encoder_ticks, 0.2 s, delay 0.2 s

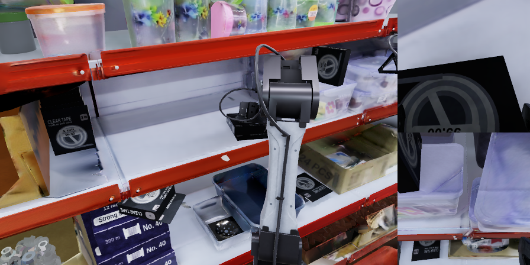R joints -19 51 65 -48 -15 -11, 274 -357 518, 83 0 -56, 0 -100 1, 98. L joints -37 112 75 3 -22 2, 467 31 355, 84 -17 -51, -33 -91 -25, 98. Camera -257 573 758, 81 -37 -45, -43 -90 -4
1835,2634,2783,1500,1874,1921,98,1623,3318,2900,2080,1794,2075,98

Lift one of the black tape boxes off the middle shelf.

1835,2634,2783,1500,1874,1921,98,1628,3321,2878,2086,1794,2075,98
